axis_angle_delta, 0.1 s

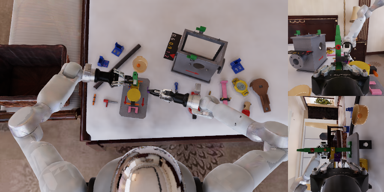R 450 -33 114, 27 96 -11, -2 -11 -99, 19. L 491 41 148, -9 -98 -17, -100 9 -2, 16. Camera 51 11 1278, 31 -1 -95, 0 -100 1

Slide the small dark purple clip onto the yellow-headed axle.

right position: 0.4 1.1 0.2; rotation: 0.99 -0.13 0.01 2.5; gripper: 0.0
left position: -0.1 -0.1 -0.2; rotation: 0.75 0.66 -0.06 0.2; gripper: 0.0
